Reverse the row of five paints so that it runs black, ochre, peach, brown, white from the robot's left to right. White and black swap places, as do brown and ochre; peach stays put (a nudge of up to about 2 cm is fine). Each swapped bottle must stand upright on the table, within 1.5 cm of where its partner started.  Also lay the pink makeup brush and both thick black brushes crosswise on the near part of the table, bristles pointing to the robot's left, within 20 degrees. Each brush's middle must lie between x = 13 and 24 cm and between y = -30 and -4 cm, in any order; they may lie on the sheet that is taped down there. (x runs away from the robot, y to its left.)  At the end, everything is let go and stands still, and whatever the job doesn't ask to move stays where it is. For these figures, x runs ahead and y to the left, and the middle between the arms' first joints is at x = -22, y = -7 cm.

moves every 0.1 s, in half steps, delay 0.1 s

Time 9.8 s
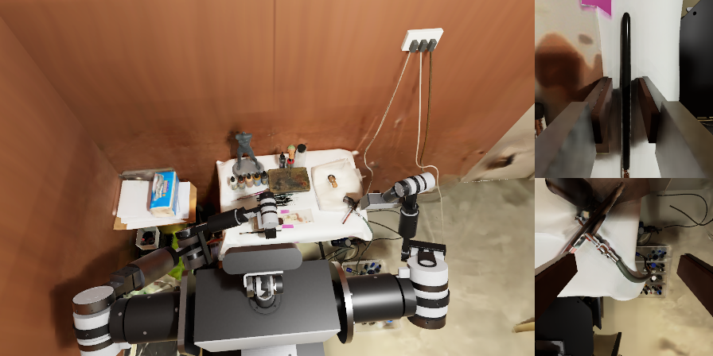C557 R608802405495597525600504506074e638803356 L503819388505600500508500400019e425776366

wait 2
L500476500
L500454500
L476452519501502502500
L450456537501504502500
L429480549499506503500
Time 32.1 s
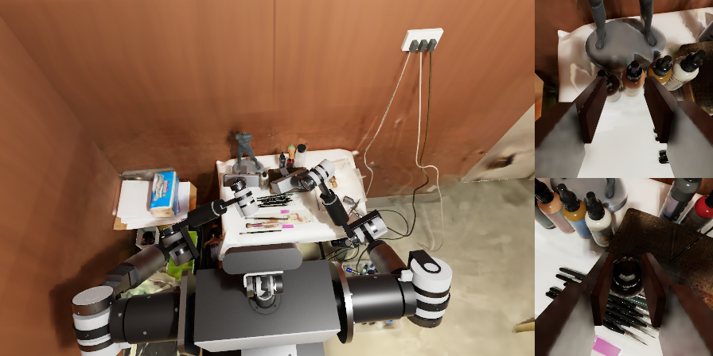C557 R510793437471579555589500546020e585794371 L472790439501579562600500498029e407779369

R384502504500494500490 L387498491
R381508496500494500490 L383500503500502500500e423540476
R383512488500492500490 L384502513e431538471
R388516481500492500490 L390504515499502498500
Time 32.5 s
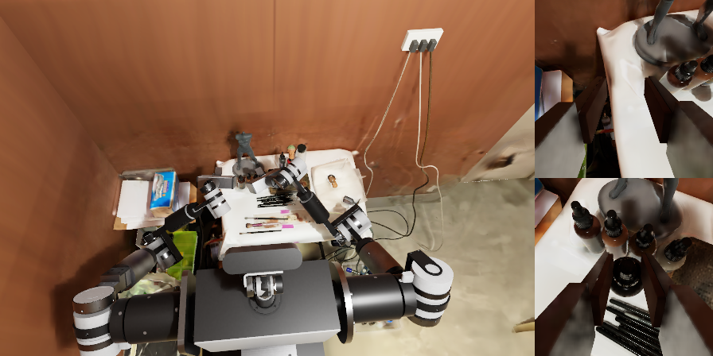C557 R485795438468579553586500551020e569788371 L447790438502579562600501496029e389786366

R387516474500492500490 L394500517
R412518497 L416500515501502502500
R432518519500496500490 L442502509
R460514531 L472502503e488508491
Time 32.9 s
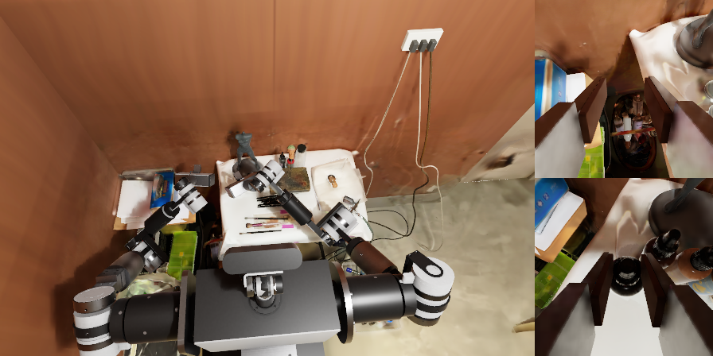C557 R464799437466579552584500555020e557782368 L428790441504579562600500494028e374789362

R484510535 L496500500e509508495
R494512534
R496512528
R498508515499500498514
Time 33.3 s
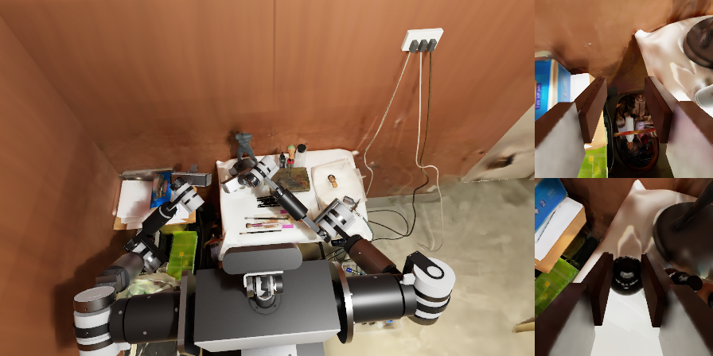C557 R460802444466578552583500555020e554778370 L426790441504579562600500494028e373790361

R499504503499500498509
hold
hold
hold
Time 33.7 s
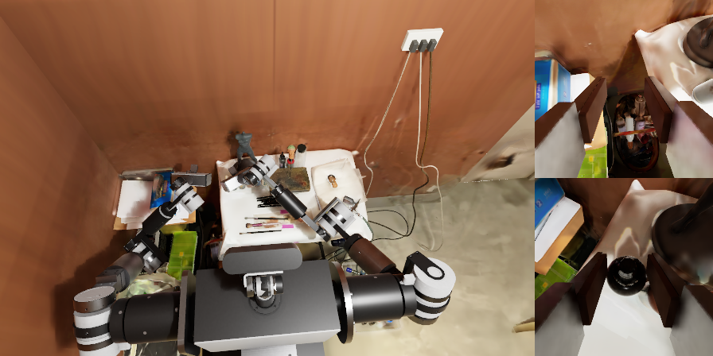C557 R459802445466579551583500555029e553777370 L426790441504579562600500494028e373790361

hold
R507482489
R514464477
R532458476501508502500
R548456478501514502500
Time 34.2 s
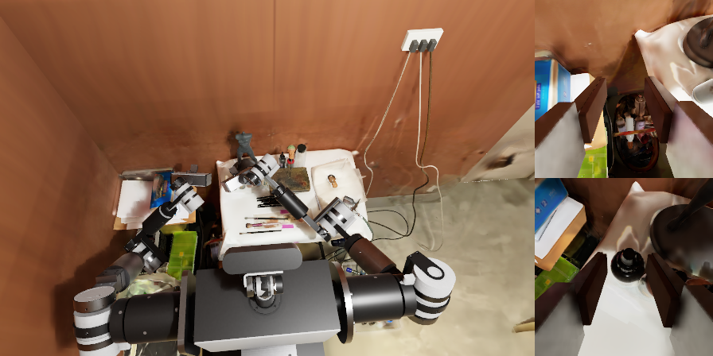C557 R463796441467579552585500553029e554777370 L426790441504579562600500494028e373790361

R549478492500518500500
R545500506500520500500
R525502506500510500500
R505500501
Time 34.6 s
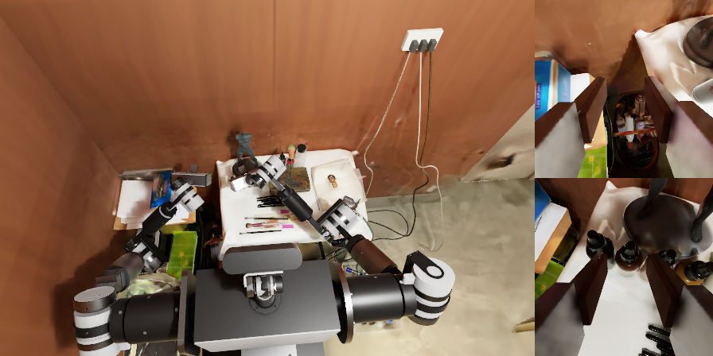C557 R472793440473579555590500544029e557780370 L426790441504579562600500494028e373790361

hold
hold
R496514509
R491528520
R491530520
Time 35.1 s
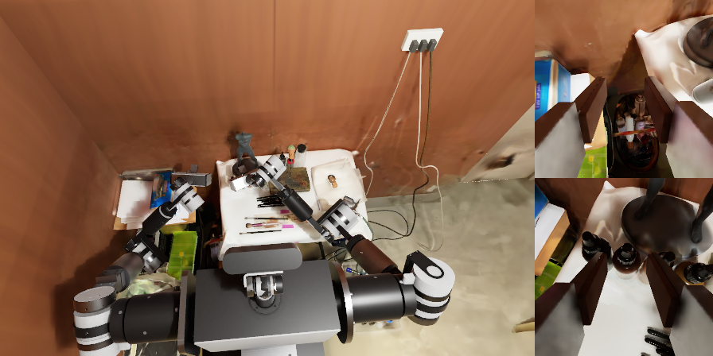C557 R471795442473579556590500543029e557780370 L426790441504579562600500494028e373790361

R493526516
R492524514
R492522514
R495514508500500500493
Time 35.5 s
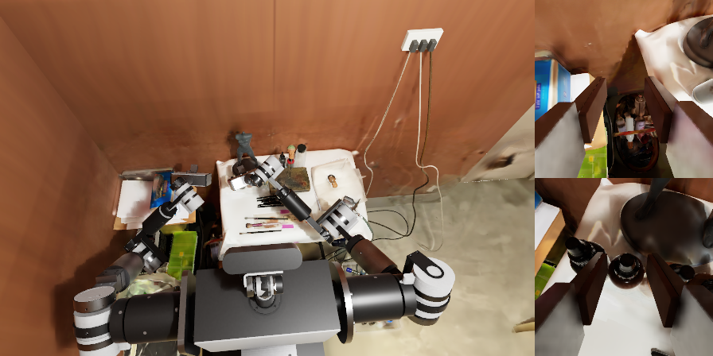C557 R469801446473579555590500543029e556780370 L426790441504579562600500494028e373790361

R499506503500500500493
R500502500500500500486
R500500500500500500487
R500500500500500500489
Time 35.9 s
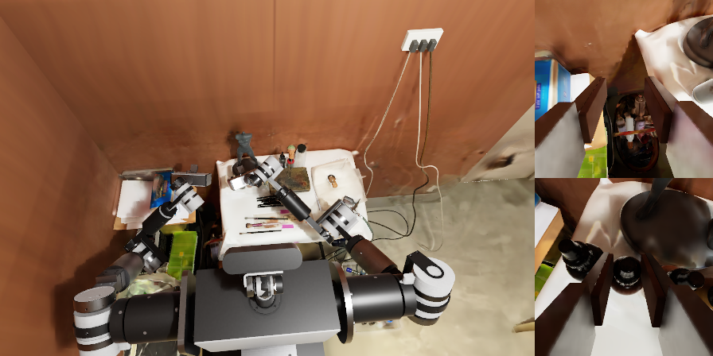C557 R469802446473579556590500543019e556780370 L426790441504579562600500494028e373790361

R500500500500500500493
R501488495500500500493
R502476487500500500493
R505478469
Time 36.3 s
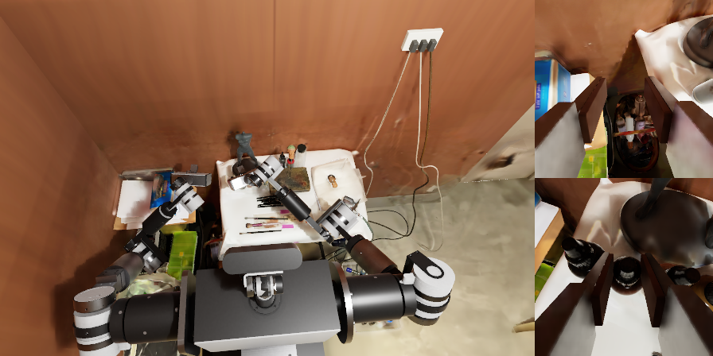C557 R469801445474579555590500543019e556780370 L426790441504579562600500494028e373790361

R510486450
R509492453
R507492461
R504496479
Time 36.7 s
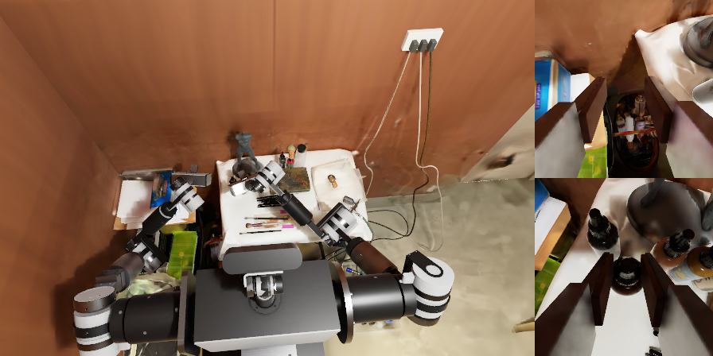C557 R471797435473579555590500543019e557783368 L426790441504579562600500494028e373790361

hold
hold
hold
R522494501 L525500499
R545488501 L552502497
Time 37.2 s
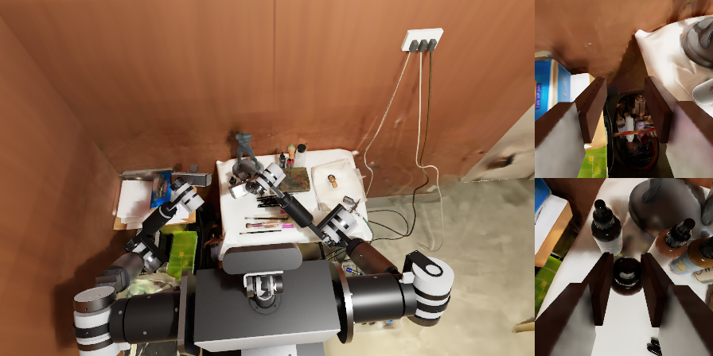C557 R472797434473579555590500543019e558784367 L427790441504579562600500494028e375790362

R572482504500502500490 L583500495500498500500
R593476503 L605500493
R602484502 L615502497499498498500
R608492501 L617502497499496498500e604488503
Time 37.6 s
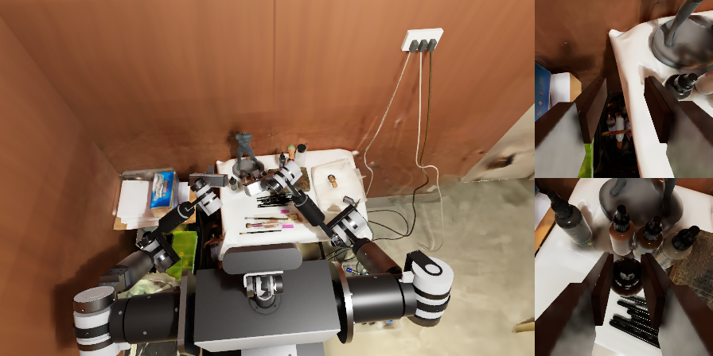C557 R489793435474579556590500543019e568788370 L445791440503579561600500495028e389788364

R608498501500502500490 L618502502e602484502
R608500501 L616508507500498500500
R604502498 L612506512
R599502499 L610506513500496500500
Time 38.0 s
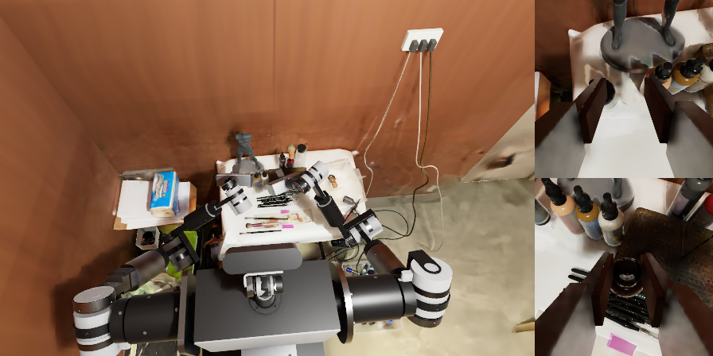C557 R512792434474579556591500542019e584795370 L471792442501579561600500497028e409784365

R576500499 L585504510
R552500501 L557502506
R526500501 L527500502e511484507
R507500500 L507498500e497492507
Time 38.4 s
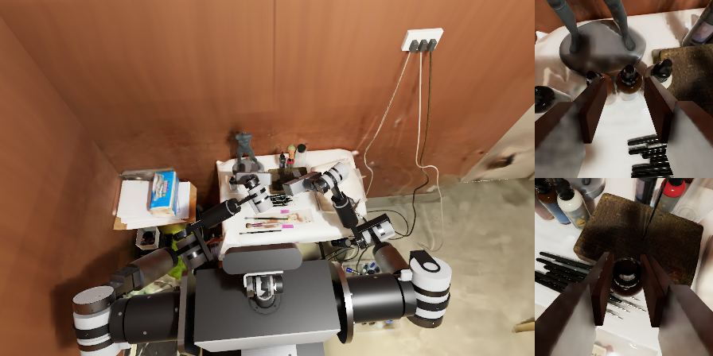C557 R527792434474579556591500542019e594798370 L487793443501579561600500499028e422778365

hold
hold
hold
L500514512
L500528523
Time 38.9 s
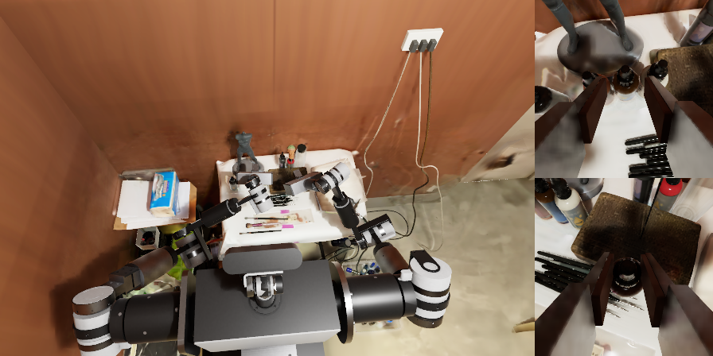C557 R527792434474579556591500542019e595798370 L487794444501579561600500499028e422777366

L499528522
L500526519
L499524517
L498522515
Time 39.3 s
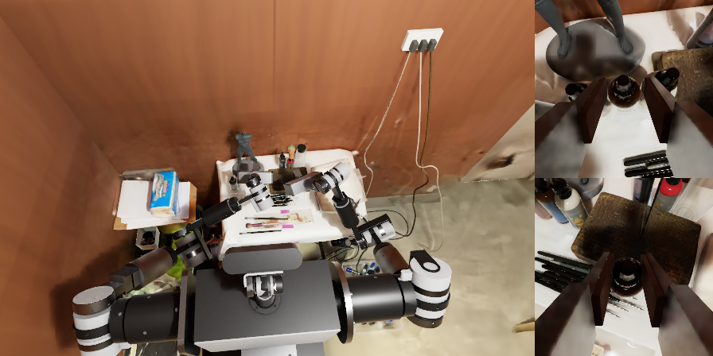C557 R527792434474579556591500542019e595798370 L488799449501579561600500499028e421778366

L499514510500500500493
L498506504500500500493
L498502501500500500486
L500502500500500500487
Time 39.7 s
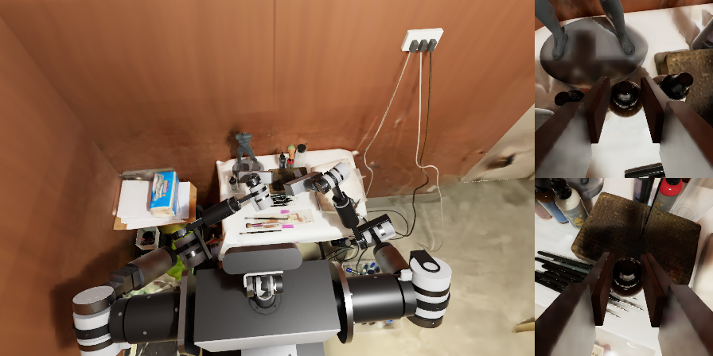C557 R527792434474579556591500542019e595798370 L487802451501579561600500499021e420778366

L500502500500500500489
L500500500500498500493
L501488495500500500493
L503476486500500500493
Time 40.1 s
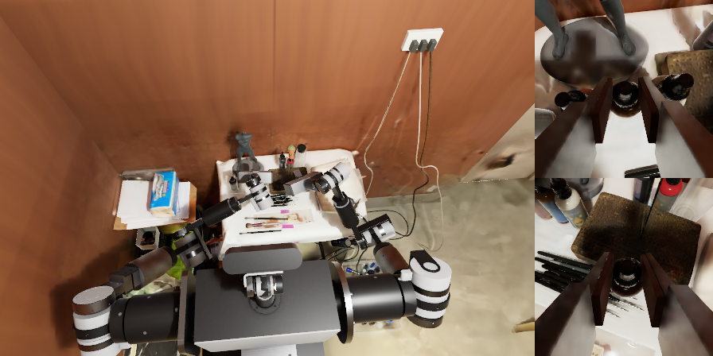C557 R527792434474579556591500542019e595798370 L487801450500579561600500499019e421778366

L507480468
L512486451
L512492453
L510492462
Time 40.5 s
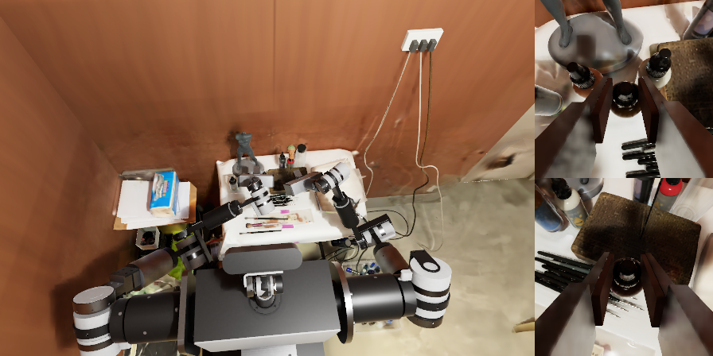C557 R527792434474579556591500542019e595798370 L489798443500579561600501499019e422779364

L507496480
L502500496
hold
hold
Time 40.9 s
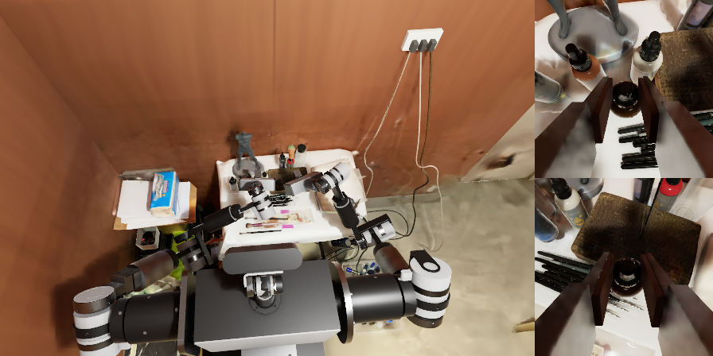C557 R527792434474579556591500542019e595798370 L490797439500579561600500499019e422781363

L479500496
L457502491
L435504488
L417508487
L435512508
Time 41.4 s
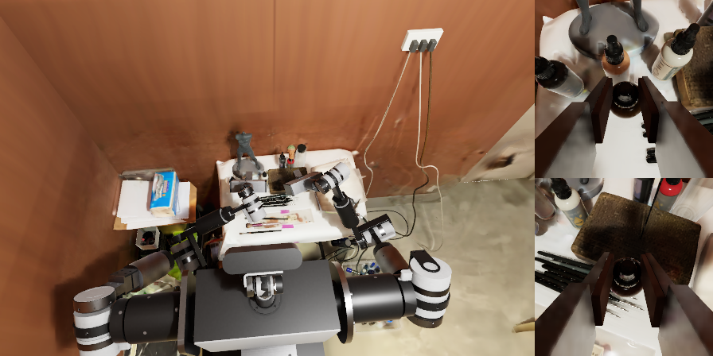C557 R527792434474579556591500542019e595798370 L478797437500579562600500499019e415785363

L458512532
L475510536
L488510535
L492510530
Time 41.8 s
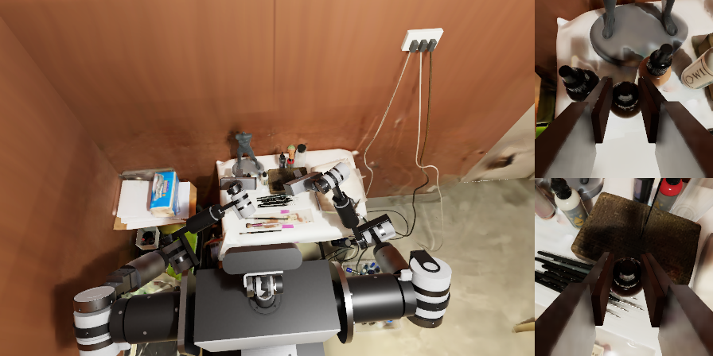C557 R527792434474579556591500542019e595798370 L470800442501579562600500499019e407787363

L494510525e501502497
L497508514500500500514e502504496
L499506503500500500509
hold
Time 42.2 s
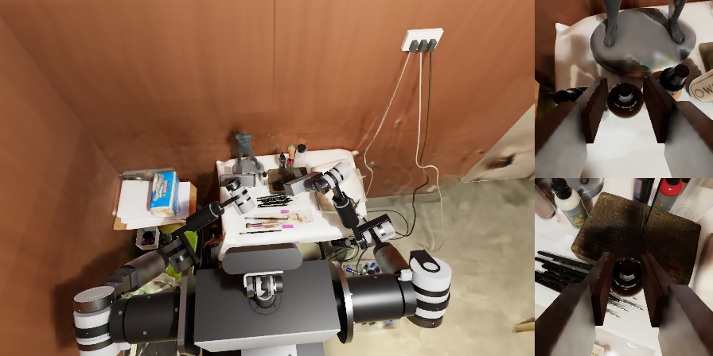C557 R527792434474579556591500542019e595798370 L470802447500579562600500499028e407786364

hold
hold
hold
R470502504 L501482486
R440502505 L500464472
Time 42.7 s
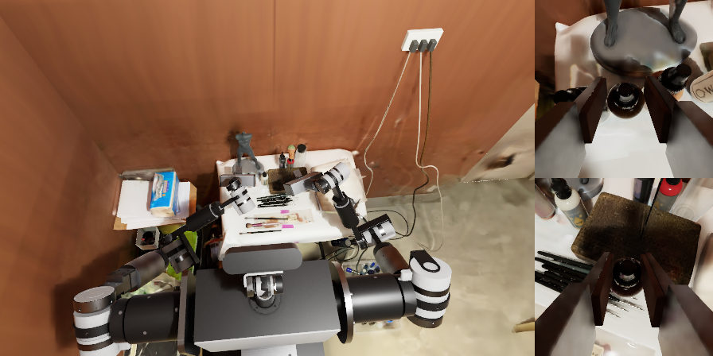C557 R526792434474579556591500542019e593798370 L469801446500579562600500499028e407786364

R407502509500502500490 L489452462
R382502513 L479446454500502500500
R376502511 L448466464500506500500
R376504511 L415484471502510499500
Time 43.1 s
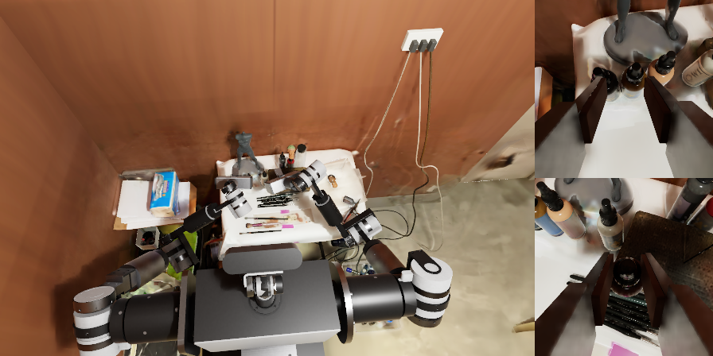C557 R505793437475579556591500541019e580793371 L465792437501579561600500498028e406786364

R411514523 L426494481500506500500
R448524538 L448496487500504500500
R474528539 L475498494
R488526535 L495502499e508508493
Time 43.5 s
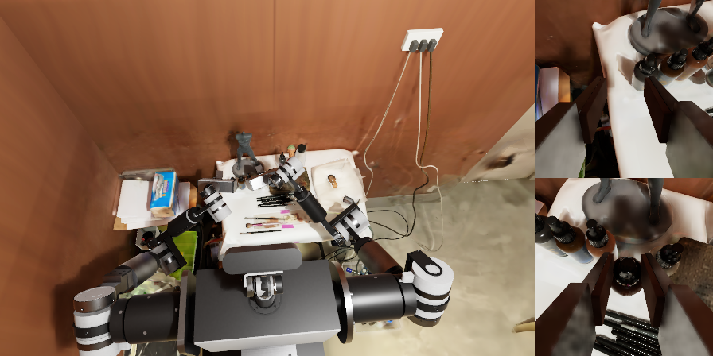C557 R488797443475579556591500541019e569787371 L452790433504579562600500494028e395790362

R494524529 Le513506495
R497522525
R498514515500500500514
R499506503500500500509
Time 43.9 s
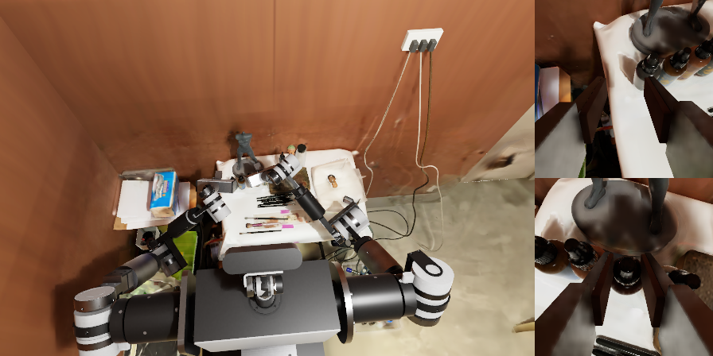C557 R487802449475579556591500541023e568787372 L451790433504579562600500493028e395791361

hold
hold
hold
hold
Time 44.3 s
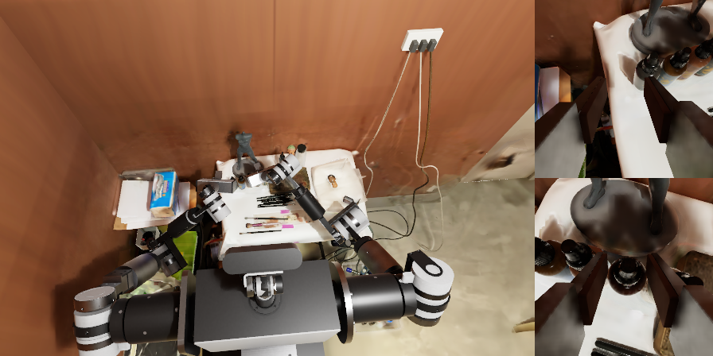C557 R487802450475579556591500541028e568787372 L451790433504579562600500493028e395791361

R504484488
R512466477
R513450467
R510440459
R504450467
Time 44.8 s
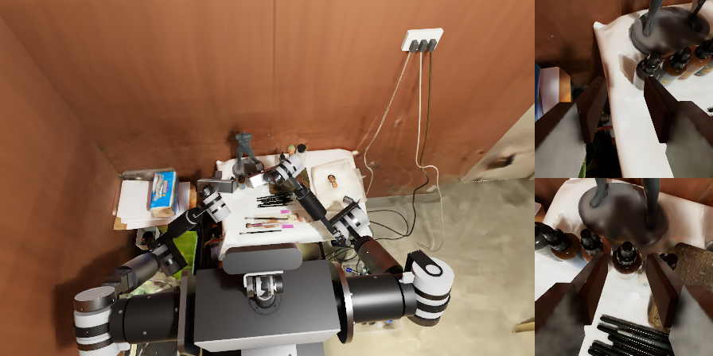C557 R489794444475579556591500541028e568786372 L451790433504579562600500493028e395791361

R499460475
R499478487
R498494497
hold
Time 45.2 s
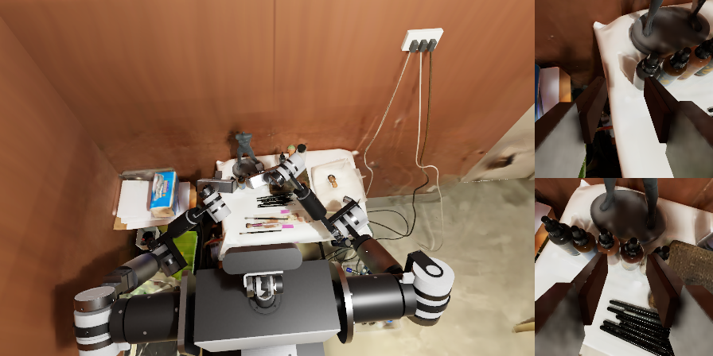C557 R489788439475579556591500541028e567784373 L451790433504579562600500493028e395791361

hold
hold
hold
hold
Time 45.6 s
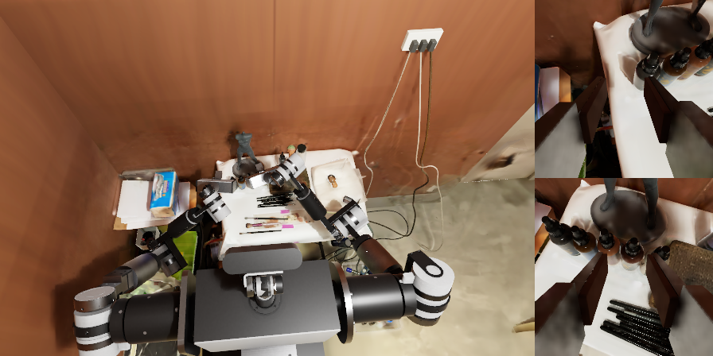C557 R489788439475579556591500541028e567784373 L451790433504579562600500493028e395791361

hold
hold
hold
hold
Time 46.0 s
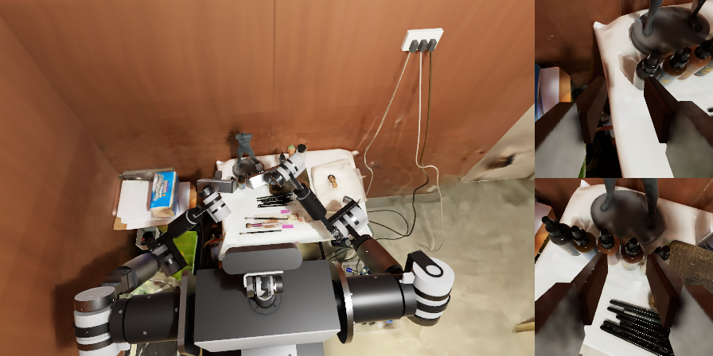C557 R489788439475579556591500541028e567784373 L451790433504579562600500493028e395791361

hold
hold
hold
hold
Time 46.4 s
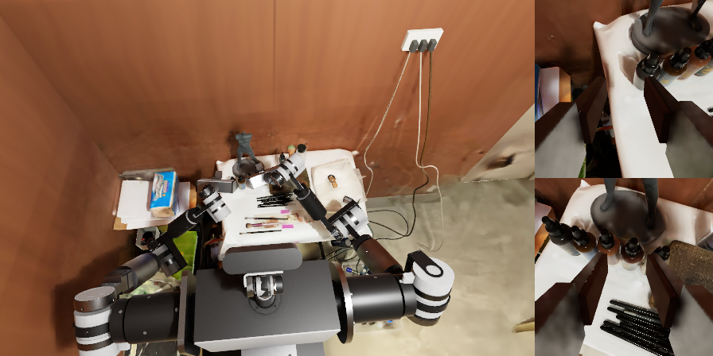C557 R489788439475579556591500541028e567784373 L451790433504579562600500493028e395791361

done
